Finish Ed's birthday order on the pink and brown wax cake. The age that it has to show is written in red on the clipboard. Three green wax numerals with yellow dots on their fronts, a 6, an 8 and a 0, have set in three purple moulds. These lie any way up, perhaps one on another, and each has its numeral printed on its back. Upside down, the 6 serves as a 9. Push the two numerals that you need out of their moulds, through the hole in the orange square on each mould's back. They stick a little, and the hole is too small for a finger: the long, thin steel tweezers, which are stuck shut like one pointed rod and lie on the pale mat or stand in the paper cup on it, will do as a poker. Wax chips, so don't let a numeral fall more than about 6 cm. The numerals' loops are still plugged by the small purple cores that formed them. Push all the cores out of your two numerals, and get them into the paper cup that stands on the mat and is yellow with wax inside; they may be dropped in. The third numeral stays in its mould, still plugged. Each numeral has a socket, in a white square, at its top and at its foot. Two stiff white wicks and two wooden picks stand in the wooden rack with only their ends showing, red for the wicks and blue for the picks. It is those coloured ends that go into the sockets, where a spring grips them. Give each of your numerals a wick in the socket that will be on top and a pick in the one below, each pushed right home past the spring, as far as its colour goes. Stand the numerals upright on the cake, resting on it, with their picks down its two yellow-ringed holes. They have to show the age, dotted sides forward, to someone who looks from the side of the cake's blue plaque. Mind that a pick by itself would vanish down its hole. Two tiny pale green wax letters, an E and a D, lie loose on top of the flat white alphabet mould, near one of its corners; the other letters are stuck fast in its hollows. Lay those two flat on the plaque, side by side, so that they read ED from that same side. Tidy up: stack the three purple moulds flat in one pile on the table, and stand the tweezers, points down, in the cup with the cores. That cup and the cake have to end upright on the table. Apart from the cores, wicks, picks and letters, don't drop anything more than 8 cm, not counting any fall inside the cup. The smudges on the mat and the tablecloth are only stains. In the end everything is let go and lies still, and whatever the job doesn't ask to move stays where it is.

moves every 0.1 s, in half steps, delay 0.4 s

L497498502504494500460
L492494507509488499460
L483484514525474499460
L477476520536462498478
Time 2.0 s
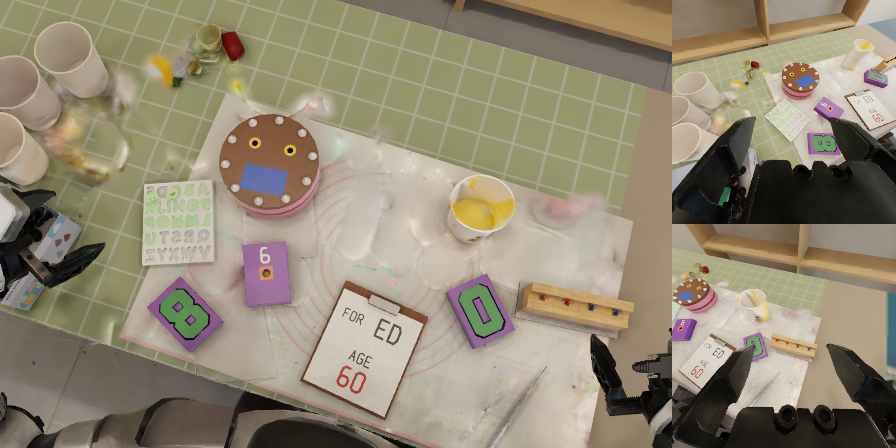C575 R573681269491563577600505507082e563662195 L423682300558558557572495431082e411675238

L469470523546450496490e515560475
L465466527552442498500e522570487
L463466524553438495500
L462468522552436493500
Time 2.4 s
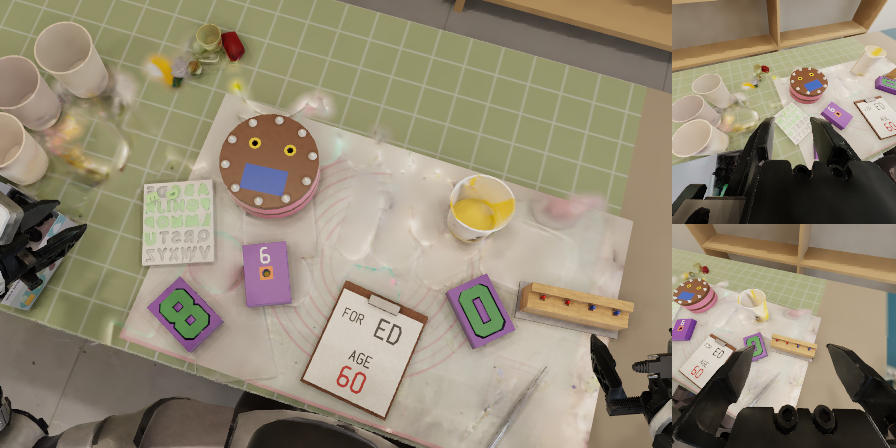C575 R573681269491563577600505507082e563662195 L420681303550549572582502442030e412681237

L460480514546434487500
L459486510543434482500
L459494505538434478500
L461500504533434474500
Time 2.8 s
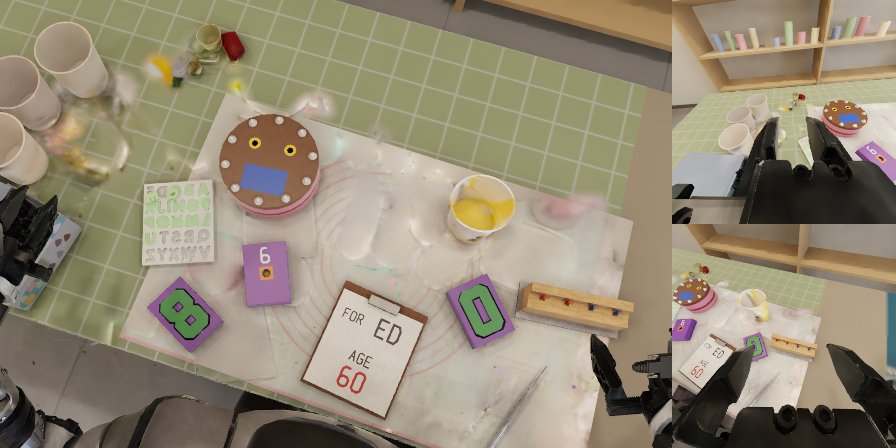C575 R573681269491563577600505507082e563662195 L411674307513514598598509485028e419696238

L462512501529432470500
L468518500526434464500
L472528500521436460500
L477530500521438456500
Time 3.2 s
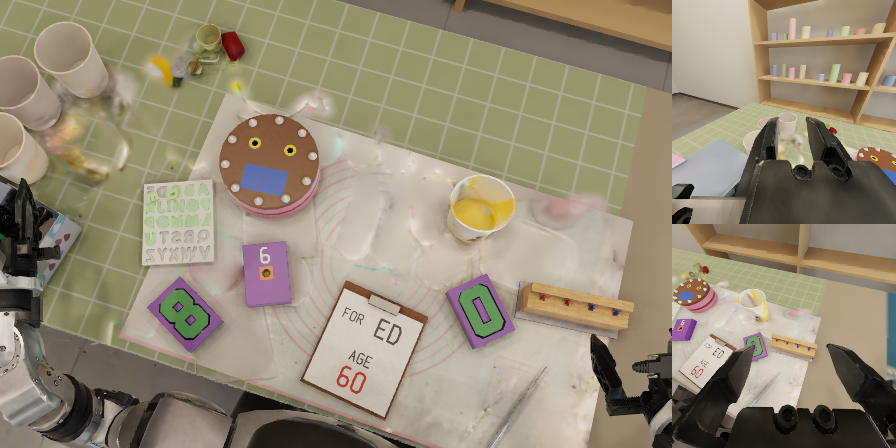C575 R573681269491563577600505507082e563662195 L403673308477493597597493522028e430708246

L484540500516442452500
L490544503514444448500
L501552509509448444500
L510560513506452439500e569462559
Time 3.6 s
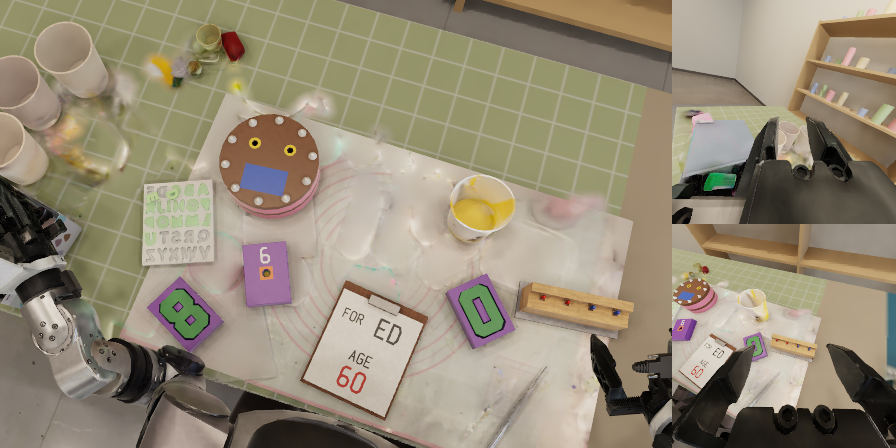C575 R573681269491563577600505507082e563662195 L395681307433495574569459559028e449713260

L523564519501458435500e559452558
L530566524499464431500
L544568532493472428500
L552570534487476426500
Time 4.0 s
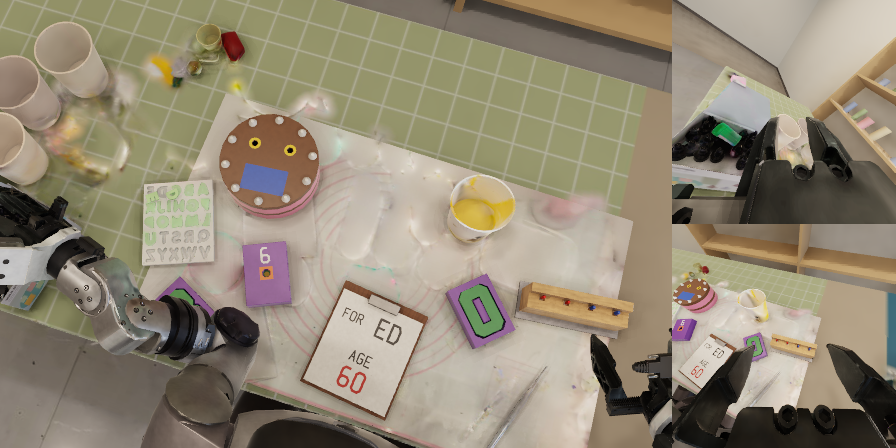C575 R573681269491563577600505507082e563662195 L394691307416518551531439573028e461709270

L565564541482484425500
L572560544479490424500
L582550545475502424500
L589542546471510426500
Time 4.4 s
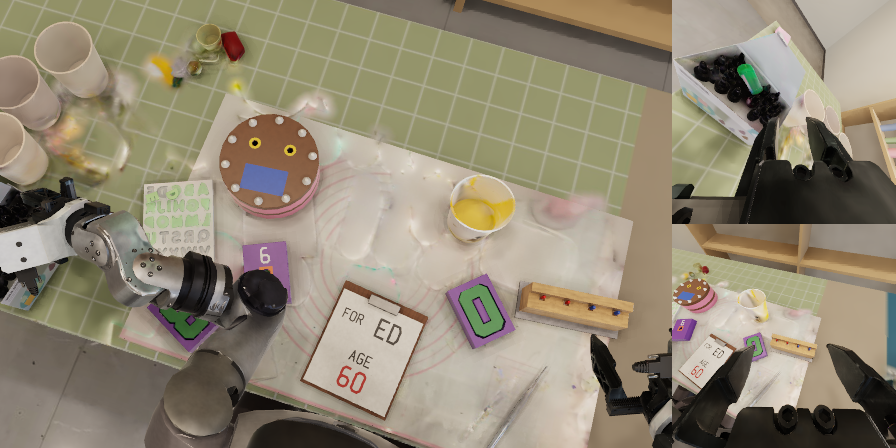C575 R573681269491563577600505507082e563662195 L399706310424558531485439578028e469698280

L592524544471518434500
L590514543470522441500e470424524
L571502535477522456500e472434516
L554496526479520468500
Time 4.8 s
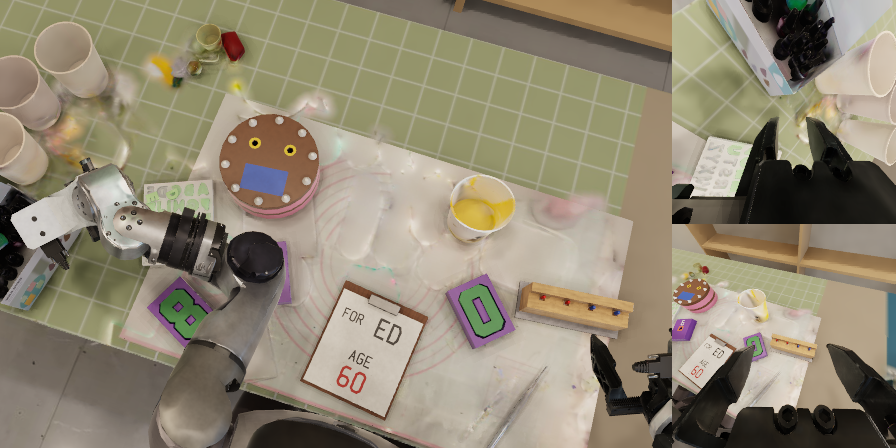C575 R573681269491563577600505507082e563662195 L415720316467593513456472585028e467684288

L531492517487514485500
L514484517495510496500
L502480515501506502500
L495476515504504507500e499478503
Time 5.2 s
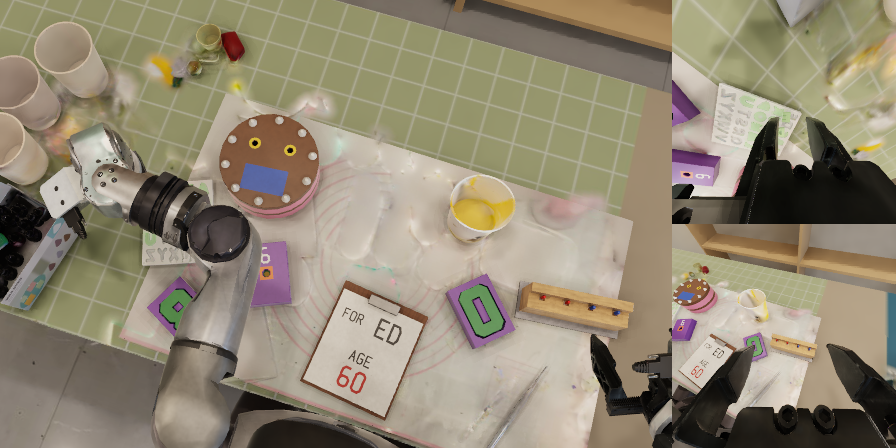C575 R573681269491563577600505507082e563662195 L426724319496600501458497591028e463676291

L491476512505502509500e501478502
L491476512505502509500
L487478510503502510500
L488476511505502509500
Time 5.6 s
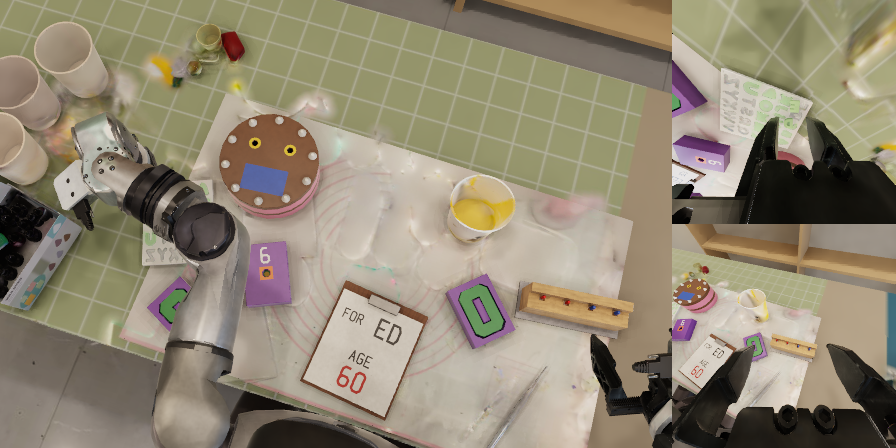C575 R573681269491563577600505507082e563662195 L429725320503600497461504592028e461674292

L489476513505502509500
L489476513505504509500
L489476513505504509500
L489476513506504510500
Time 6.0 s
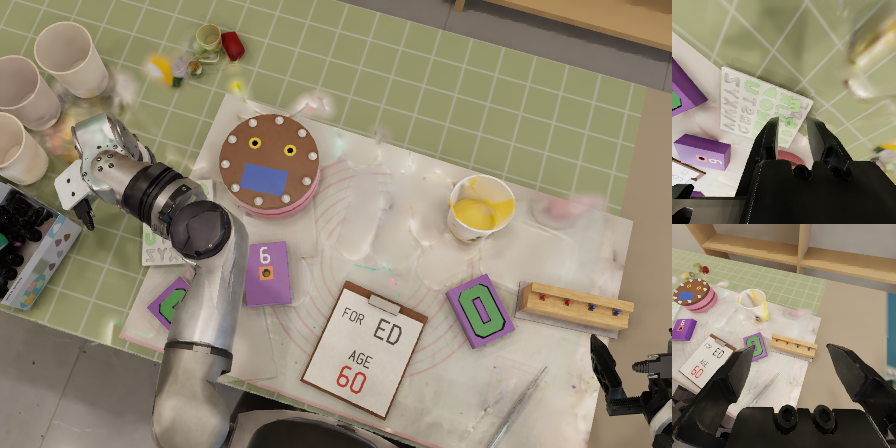C575 R573681269491563577600505507082e563662195 L430725320503600497461504592028e461673292

L489476513506502510500
L489476513505502509500
L487474514505502509500
L489474513505504509500
L489476513505504509500
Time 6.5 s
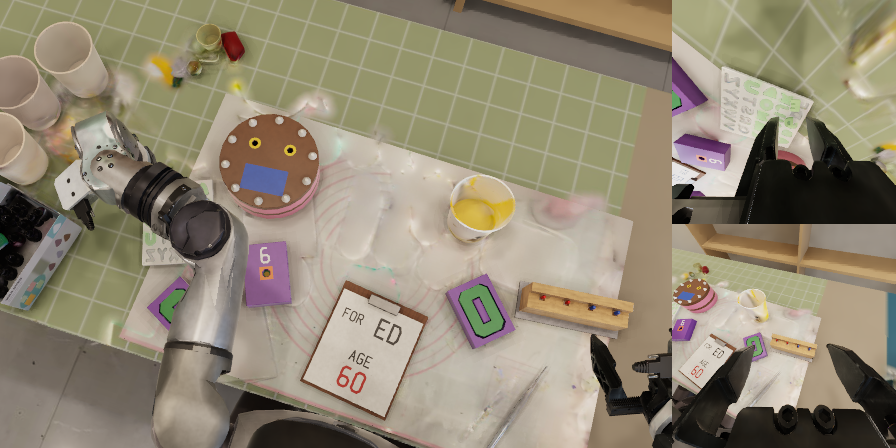C575 R573681269491563577600505507082e563662195 L430725320503600497461504592028e461673292

L489476513505504509500
L489476513505502509500
L490476510506502510500
L490476510506502510500
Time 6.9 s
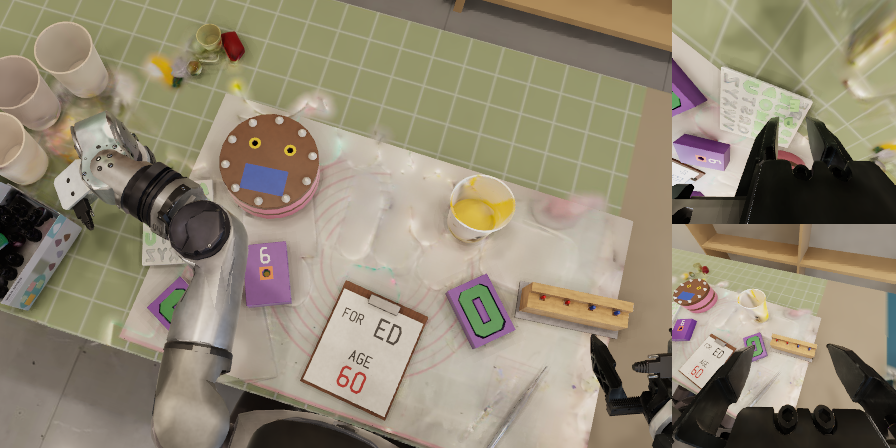C575 R573681269491563577600505507082e563662195 L429725320503600497461504592028e461673292

L488476511505502509500
L487474514505504509500
L488474516505504509500
L492476514505504509500
L491476512505502509500
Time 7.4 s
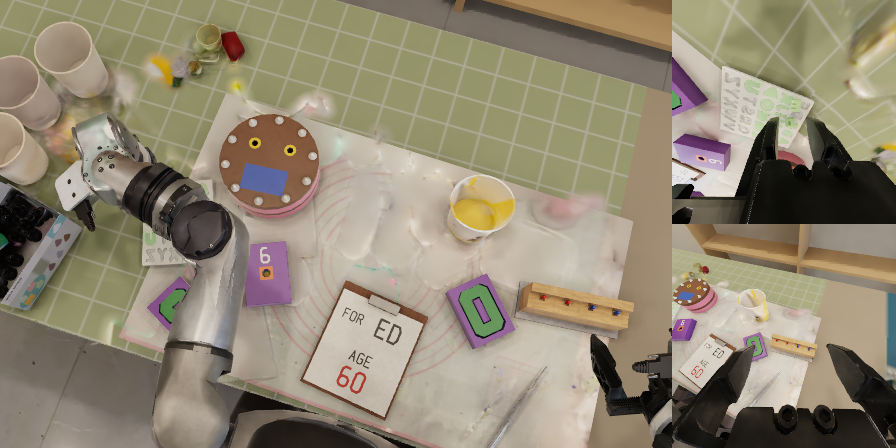C575 R573681269491563577600505507082e563662195 L430725320503600497460504592028e461673292

L488476511505502509500
L489476513506502510500
L490484510506500510500
L489488509505496509500
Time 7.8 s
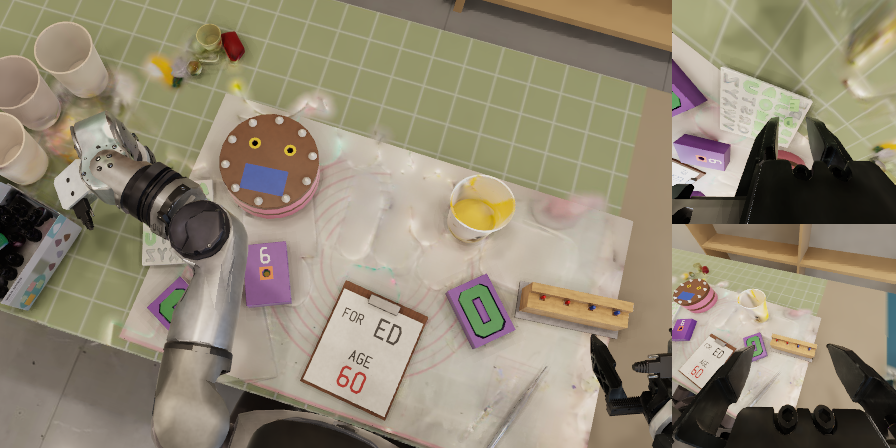C575 R573681269491563577600505507082e563662195 L430725320503600497461504592028e461673292

L489492509505496509500
L489492509505496509500
L490492510503496510500e505480501
L490490510505496509500e504476502
L490492506503496510500
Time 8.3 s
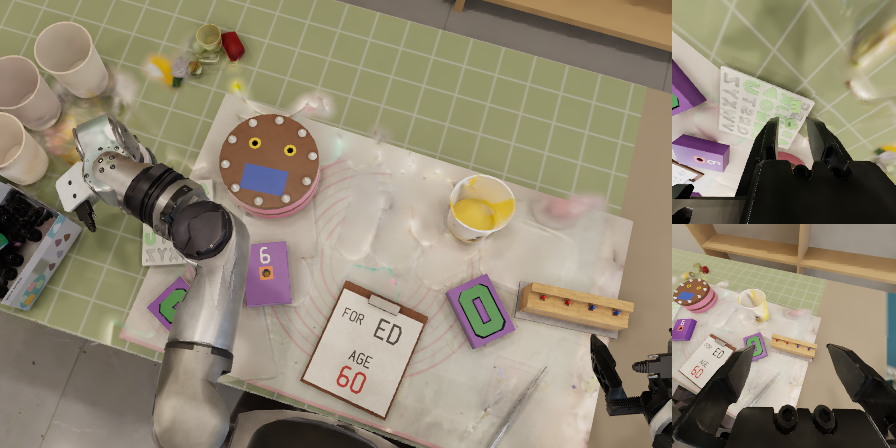C575 R573681269491563577600505507082e563662195 L430727319503600497459504591028e461673292

L488488507503498510500
L487482510503500510500
L485478511503502510500
L486478512504502511500
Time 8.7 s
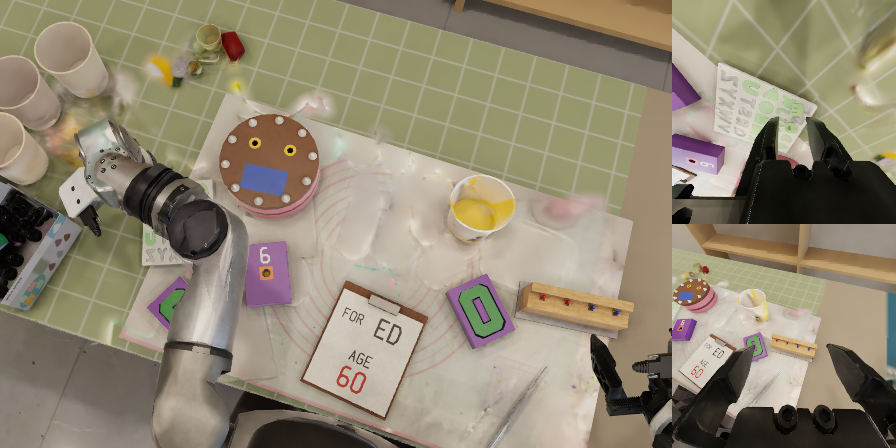C575 R573681269491563577600505507082e563662195 L430729319503600497456504590028e461672292

L486478512506502510500
L486478512506502510500
L486478512505502509500
L486476512505504509500
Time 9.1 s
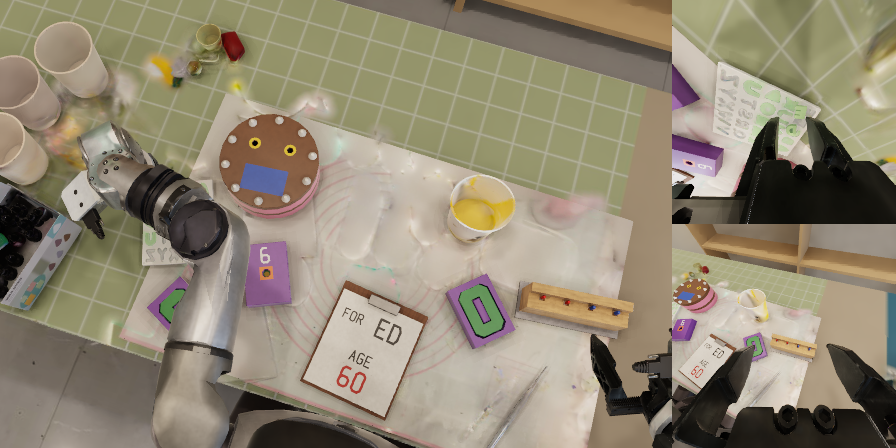C575 R573681269491563577600505507082e563662195 L430729319503600497455504589028e461672292

L486476512505504509500
L486478512505504509500
L486476512505502509500
L485476513505502509500
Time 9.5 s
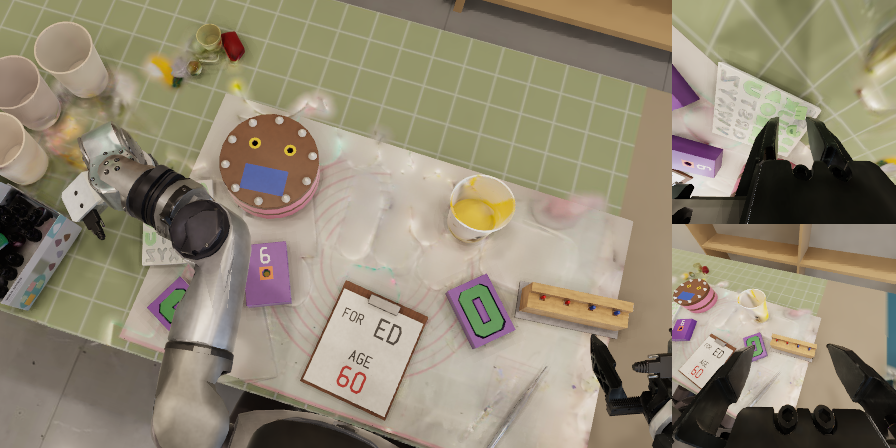C575 R573681269491563577600505507082e563662195 L430729319503600497454504589028e461672292

L486478512503502510500
L487478514505502509500
L487478514505504509500
L486478512505504509500
L486478512504504511500
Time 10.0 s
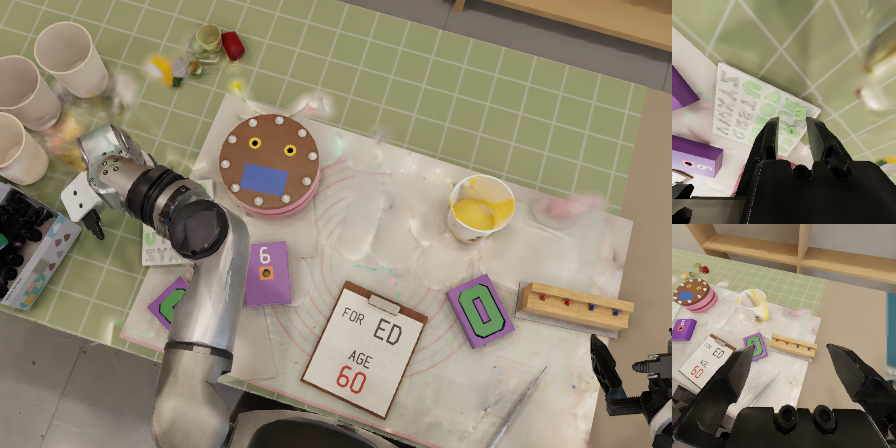C575 R573681269491563577600505507082e563662195 L430729319503600497454504589028e461672292

L486478512504502511500
L486478512504502511500
L484476512505502509500
L485476511505502509500
L486476512505502509500
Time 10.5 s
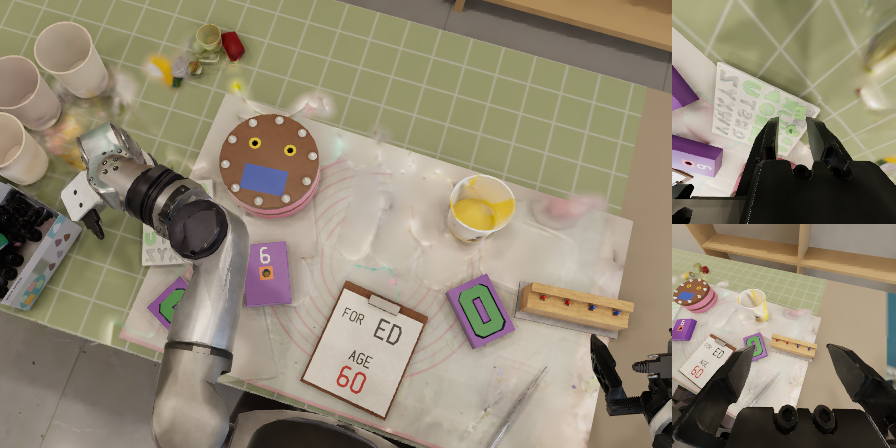C575 R573681269491563577600505507082e563662195 L430729319503600497455504589028e461672292

L486478512504504511500
L487478514506504510500
L486478512506504510500
L485476513505502509500
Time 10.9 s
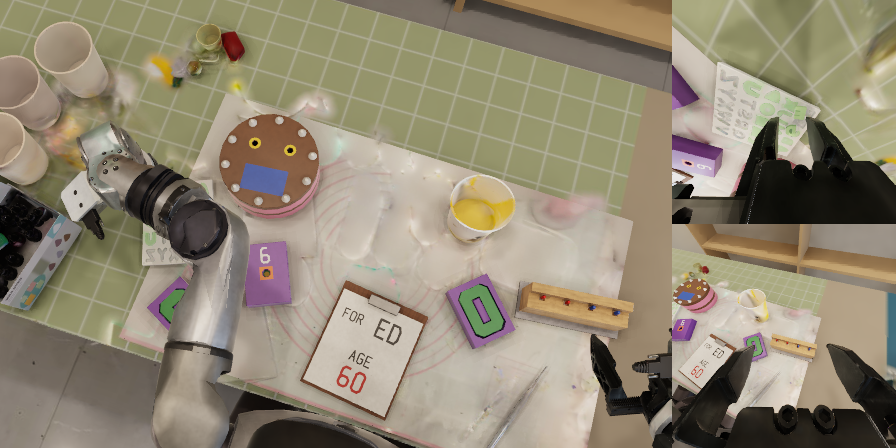C575 R573681269491563577600505507082e563662195 L430729319503600497454504589028e461672292

L486476512503502510500
L486476512503502510500
L486478512503504510500
L487478514506504510500
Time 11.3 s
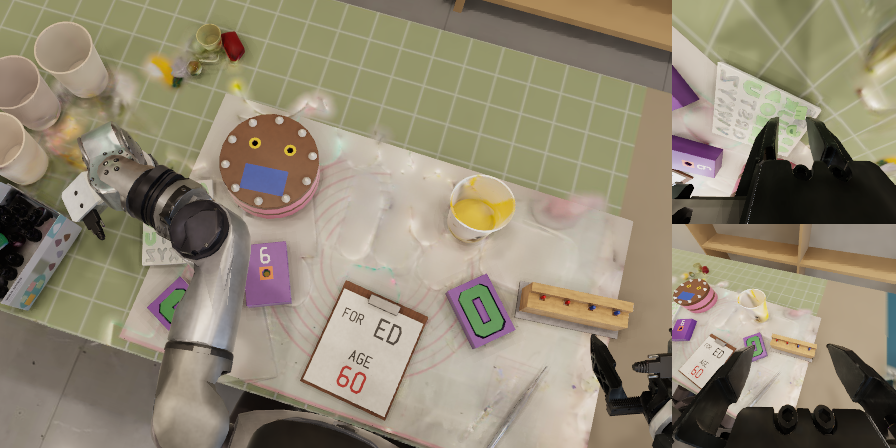C575 R573681269491563577600505507082e563662195 L430729319503600497454504589028e461672292

L486478512506504510500
L485478511506502510500
L485472513506502510500
L484468516504504511500
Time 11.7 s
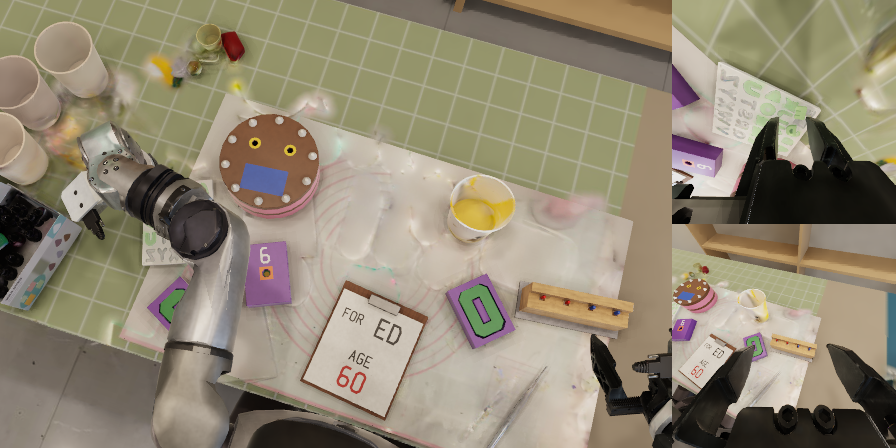C575 R573681269491563577600505507082e563662195 L430729319503600497454504589028e461672292

L483464519505504513500
L483460519505504513500
L482460517507504512500
L482462517507504512500e500470500
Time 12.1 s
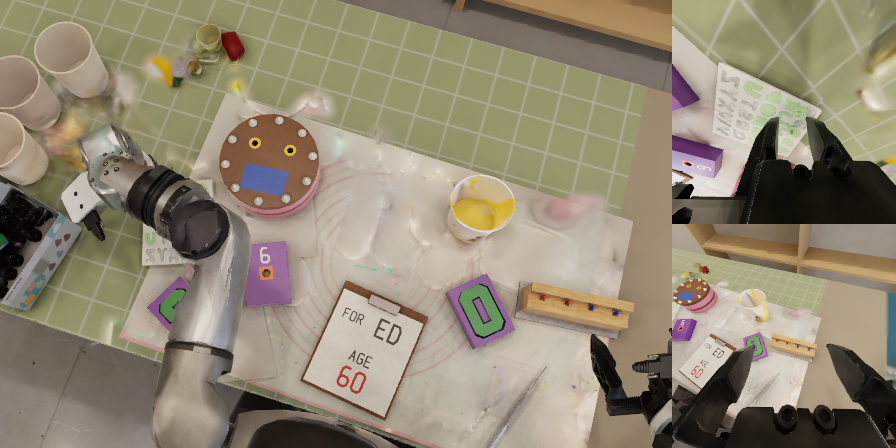C575 R573681269491563577600505507082e563662195 L430729319502600497454504589028e462672292

L482462517507504512500e498468501
L481464515505504513500
L483466514505504513500
L482464517505504513500
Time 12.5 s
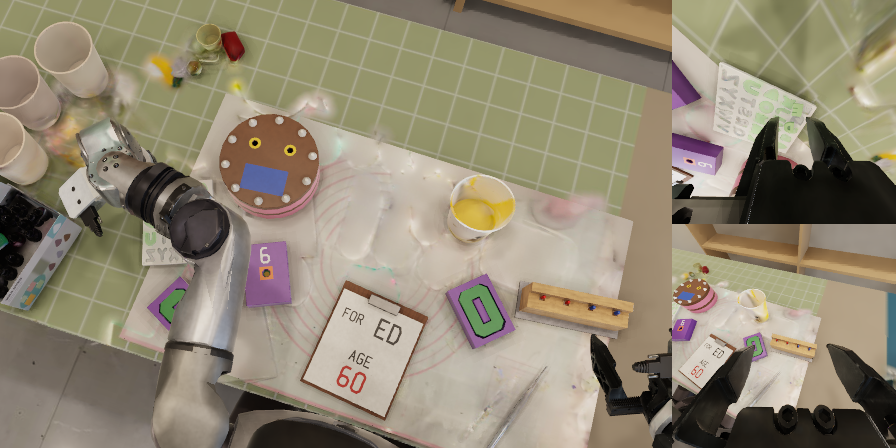C575 R573681269491563577600505507082e563662195 L430727320501600498455502589028e461671292

L482462517507504512500
L481462515507504512500
L483470514506502510500
L482480513504502511500
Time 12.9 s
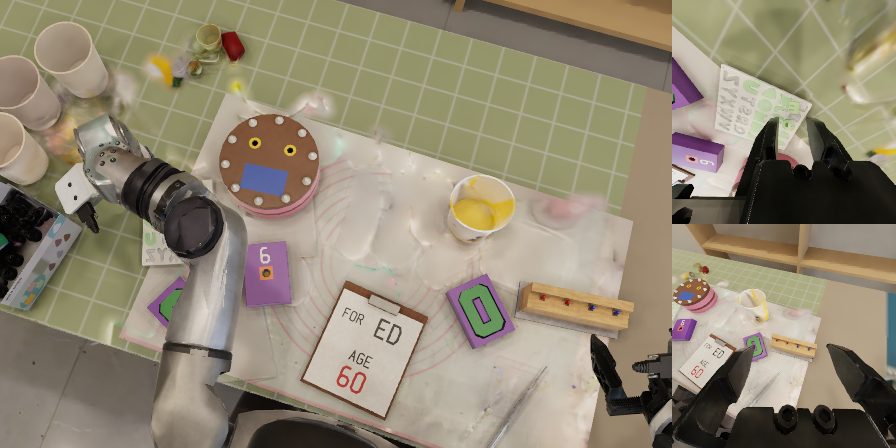C575 R573681269491563577600505507082e563662195 L429725320499600499456501590028e461668292

L484486512504502511500
L486488512506502510500e497488499
L486488512505502509500e497486499
L487490510503502510500
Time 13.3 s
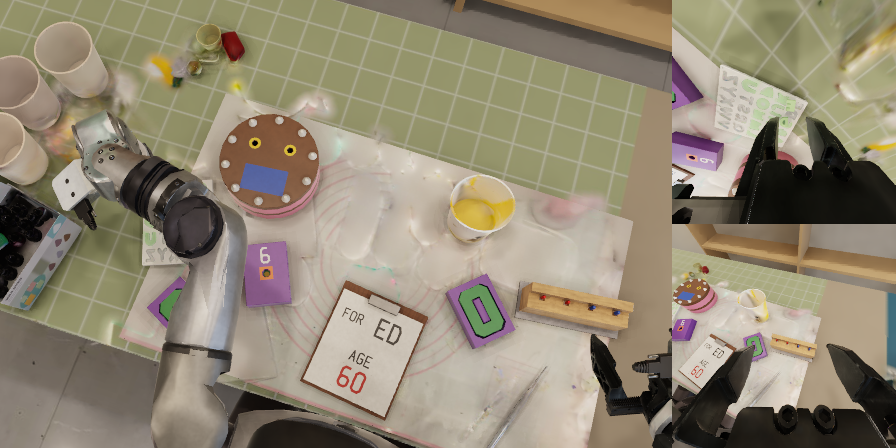C575 R573681269491563577600505507082e563662195 L428724321499600499456500590028e461667292

L486490512503502510500
L486492512505502509500
L486490512505504509500
L486490512506502510500
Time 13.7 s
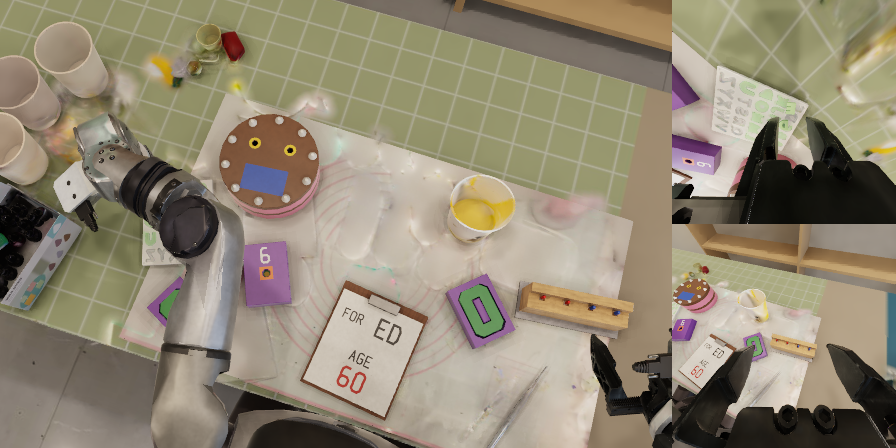C575 R573681269491563577600505507082e563662195 L428726321498600499455500590028e461667292

L487490514506504510500
L487492514505502509500
L485492513505502509500
L487488517507502508500
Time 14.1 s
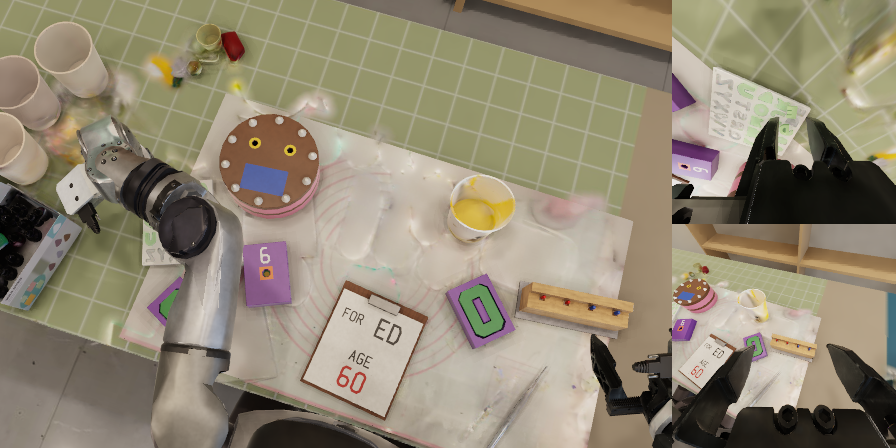C575 R573681269491563577600505507082e563662195 L428728320498600499455500590028e460669292

L488486516507502508500
L488484516507502508500
L487486514507502508500
L488486516507502508500
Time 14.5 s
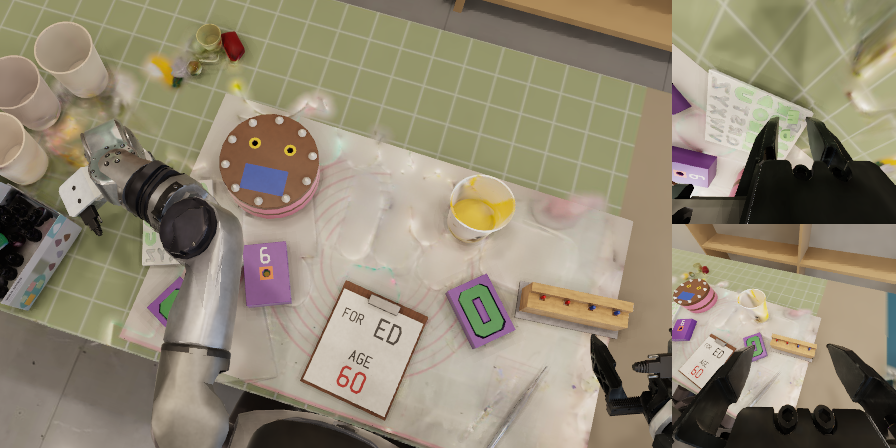C575 R573681269491563577600505507082e563662195 L428731320498600498456501590028e460670292

L488486516507504508500
L488486516507504508500
L500500500500500500500
hold
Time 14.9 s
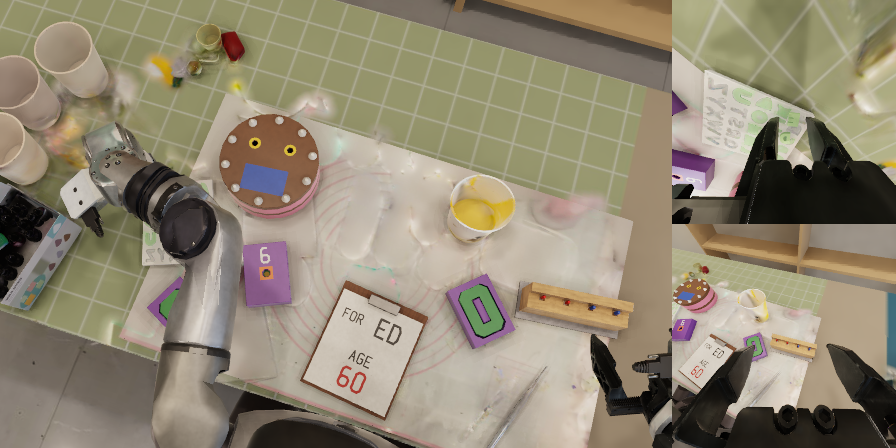C575 R573681269491563577600505507082e563662195 L428731320498600498455501590028e460670292

L498496501
L497494502
L498492504
L497490502
L497488502
L495486503500504504500
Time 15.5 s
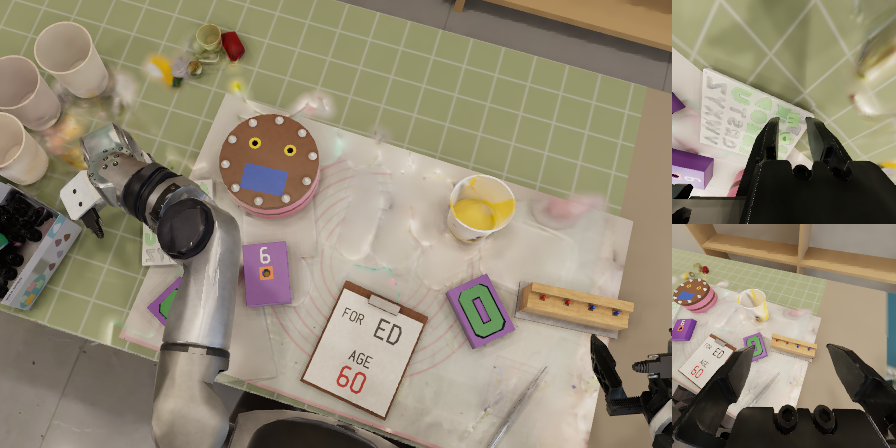C575 R573681269491563577600505507082e563662195 L428731320499600499454501589028e459670292

L495484503499504505500
L495484503499504505500
L495484503499504505500
L488474511502506511500
L481462518505508516500
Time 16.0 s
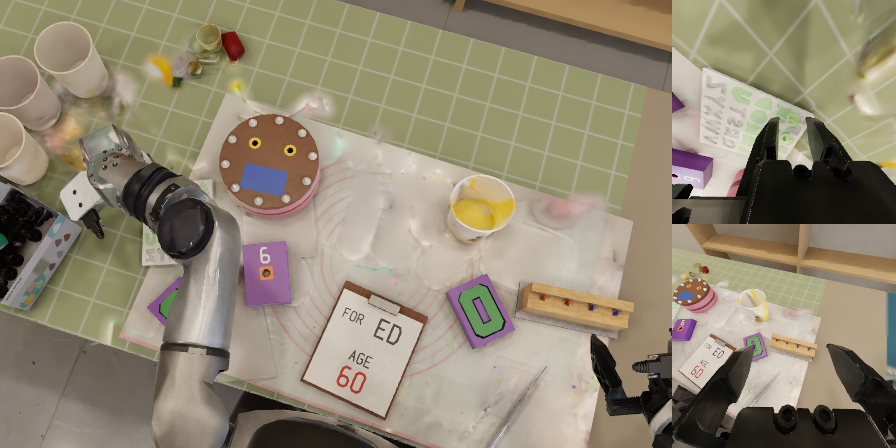C575 R573681269491563577600505507082e563662195 L428731320499600499454500589028e460670292

L481464518505506516500
L481466518506506515500
L484472516506504510500
L486474515506504510500
L486474515505502509500
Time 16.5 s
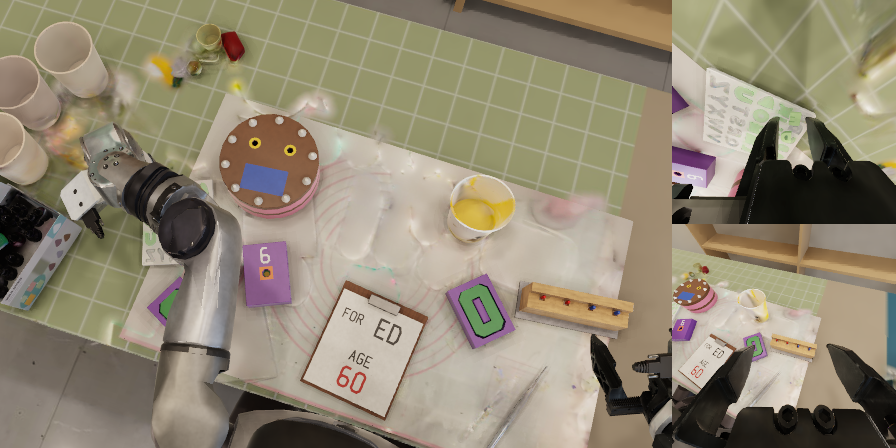C575 R573681269491563577600505507082e563662195 L428730320498600498455501589028e460670292

L486474515506502510500
L486474515506504510500
L486474515505504509500
L485474513505504509500
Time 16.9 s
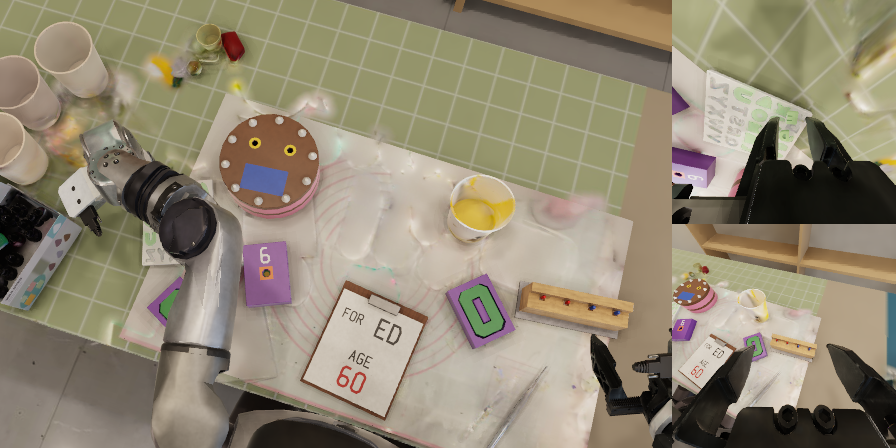C575 R573681269491563577600505507082e563662195 L428730320498600499455500590028e460670292

L486474515506504510500
L486476512506502510500
L485476513506502510500
L486474515505502509500
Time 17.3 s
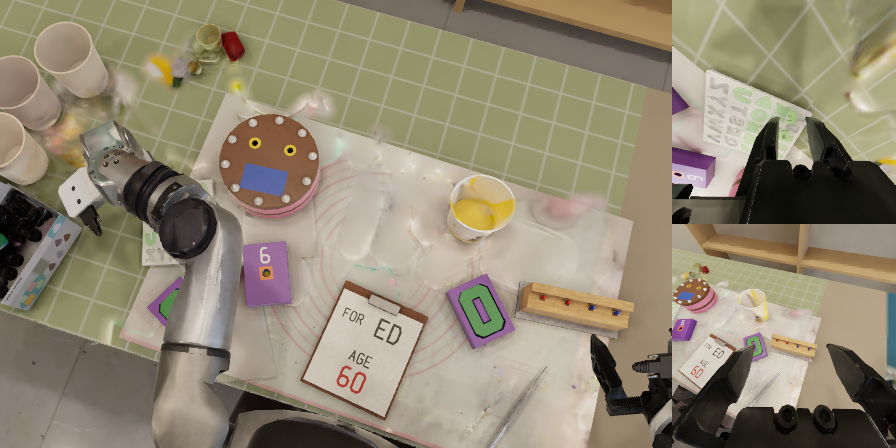C575 R573681269491563577600505507082e563662195 L428730320498600499456500590028e460670292

L486474515505504509500
L486474515505504509500
L486476515505504509500
L485476513506504510500
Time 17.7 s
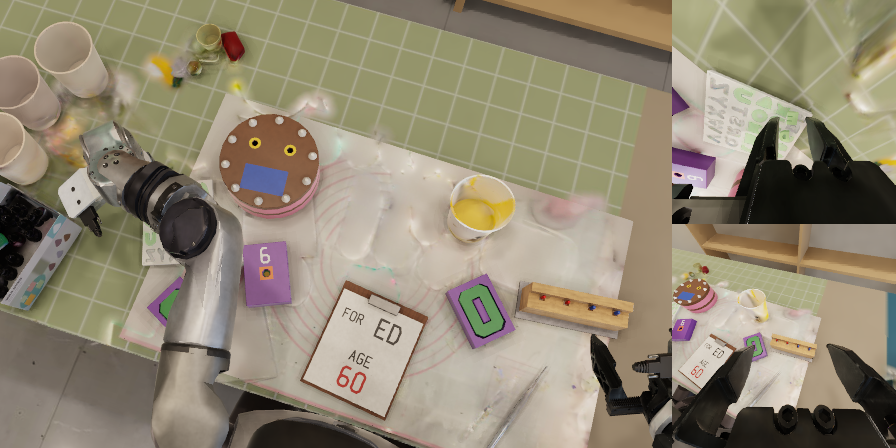C575 R573681269491563577600505507082e563662195 L428730320498600499455500590028e460670292

L486476512506502510500
L486476512503502510500
L486474515505502509500
L486474515505504509500
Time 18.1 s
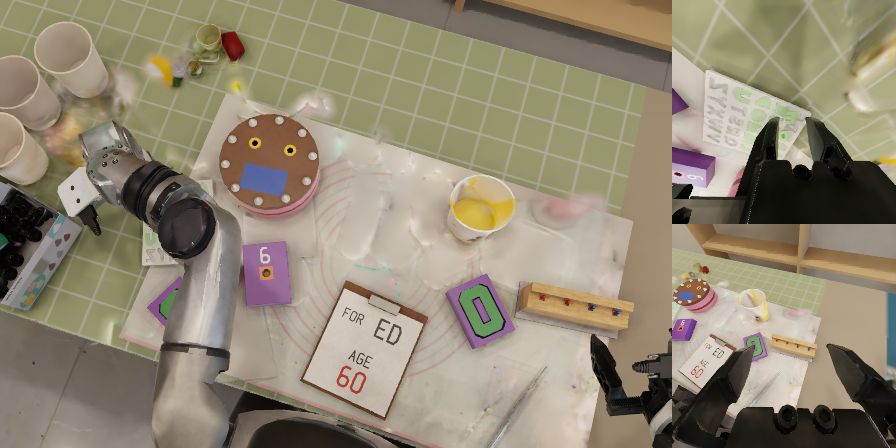C575 R573681269491563577600505507082e563662195 L428730320498600499456500590028e460670292

L485476513506502510500
L486476512505502509500
L486476512505502509500
L486476515505504509500
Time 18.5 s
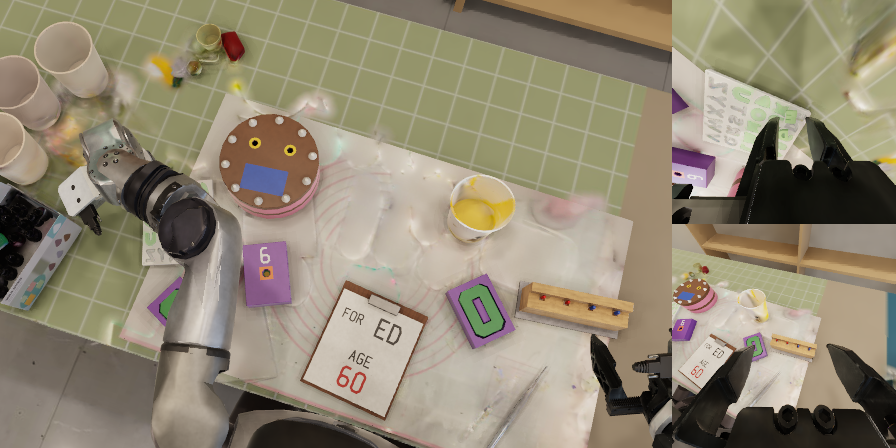C575 R573681269491563577600505507082e563662195 L428730321498600499456500590028e460670292

L486476515506504510500
L488478516505504509500
L490482515505502509500
L490482515505502509500
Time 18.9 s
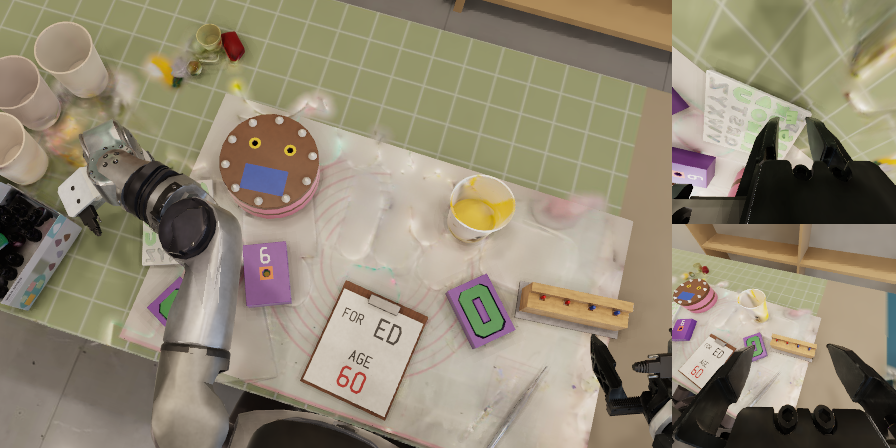C575 R573681269491563577600505507082e563662195 L428730320498600499455500590028e460670292

L489486513505502509500
L487486514505504509500
L487486514505502509500
L488486516507502508500
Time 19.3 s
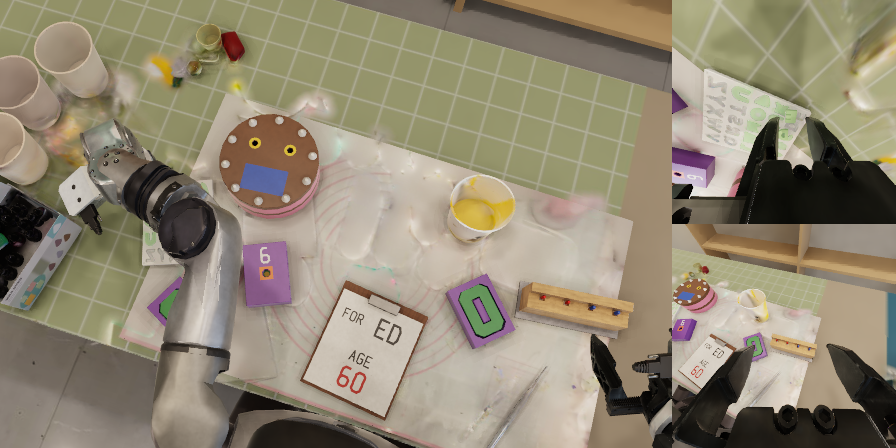C575 R573681269491563577600505507082e563662195 L428730321498600499456500590028e460670292

L487486517507502508500
L488488516507502508500
L500500500500500500500
hold
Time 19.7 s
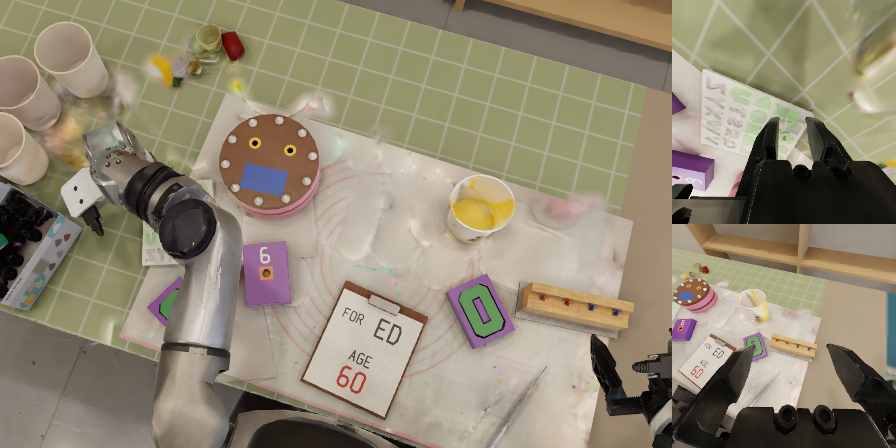C575 R573681269491563577600505507082e563662195 L428731320498600498456501590028e460671292

L498496501
L497494502
L497492502
L497490502
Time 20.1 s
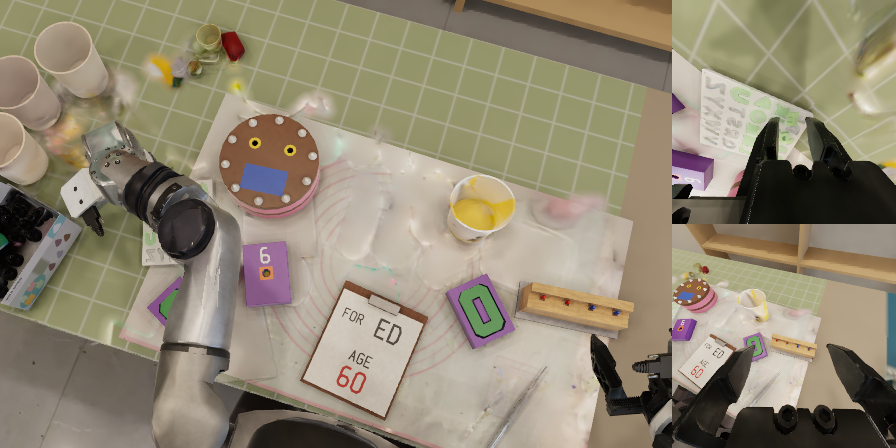C575 R573681269491563577600505507082e563662195 L428731320499600499455501589027e459671292

L495488503
L495486503499504505500
L495484503499504505500
L494484501
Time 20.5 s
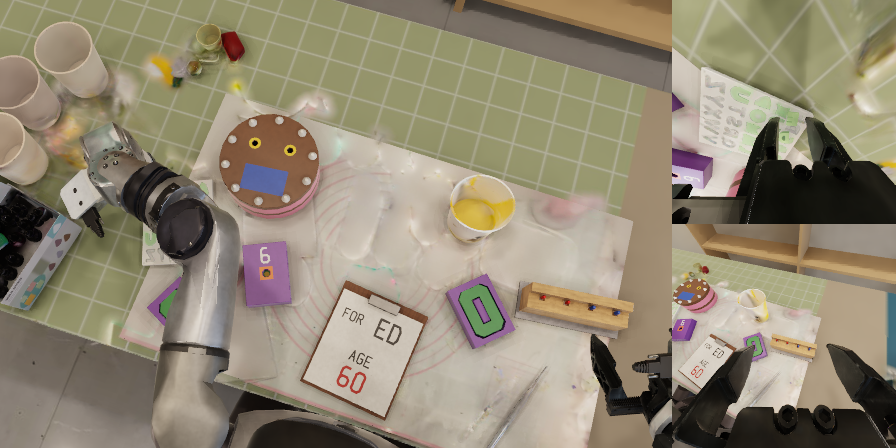C575 R573681269491563577600505507082e563662195 L428731320499600499454501589027e459670292

L495484503
L487474510502506511500
L481462518505506516500
L481464518506506515500
L479466519506504515500
L483474514506504510500
L485474513506504510500
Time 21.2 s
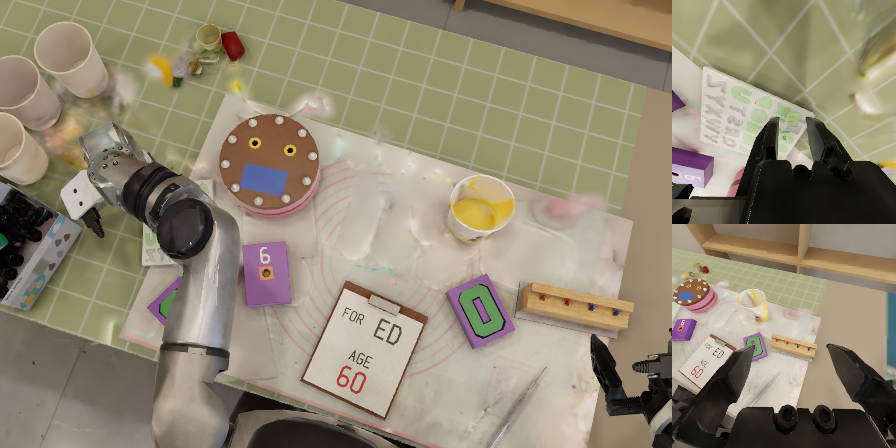C575 R573681269491563577600505507082e563662195 L429731320499600498455502589028e459670292

L486474515505504509500
L485474513503502510500
L486474515503504510500
L486476512504504511500
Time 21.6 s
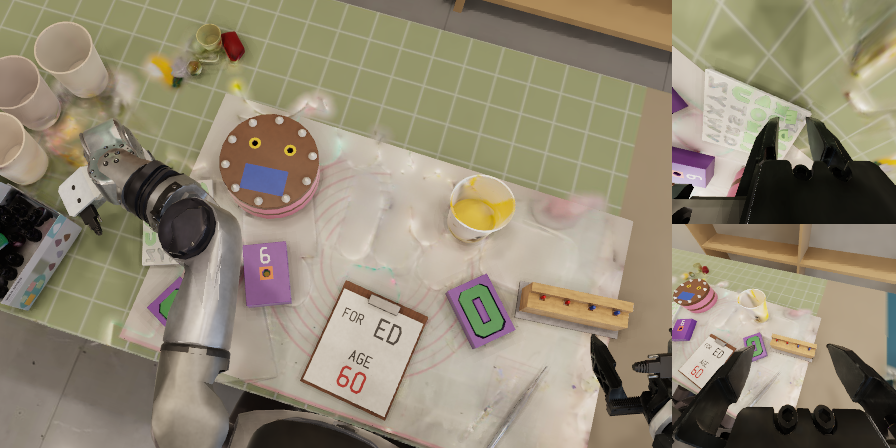C575 R573681269491563577600505507082e563662195 L428730321498600499455500589028e460670292

L485476513506504510500
L484476512506502510500
L485476513506502510500
L484476512505502509500
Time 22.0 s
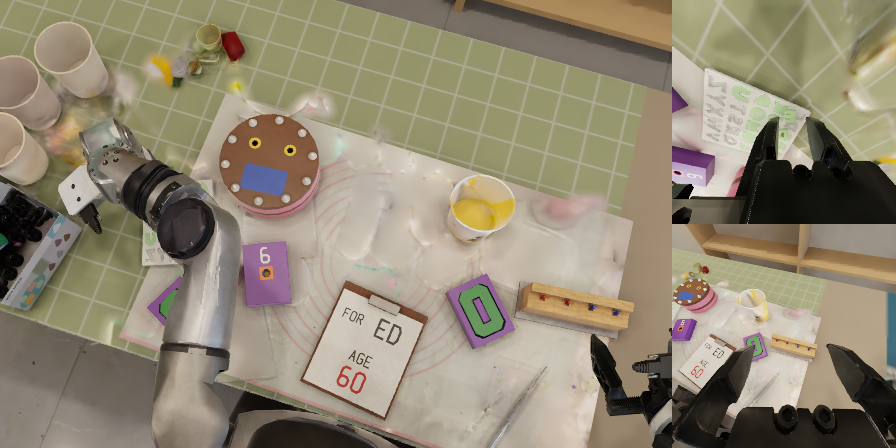C575 R573681269491563577600505507082e563662195 L428730321498600498456501590028e460670292

L485476513505504509500
L486474515505504509500
L487476514505504509500
L486476512505502509500
